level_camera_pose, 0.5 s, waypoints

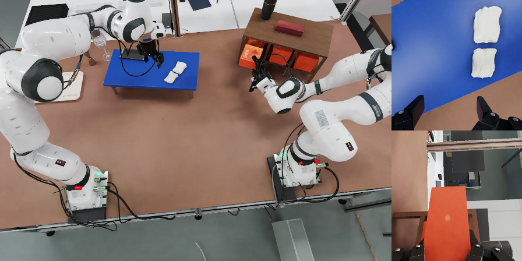R 300 965 892, -33 0 94, 2 -100 1, 50. L -238 882 807, -1 100 0, 86 0 -50, 76. Camera 1136, -2 90 43, 100 2 0
R575741473467500594502400501050 L440721452499600500586500450076

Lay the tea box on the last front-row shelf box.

R576741476467500594502400501010 L441720453500600500586500450076
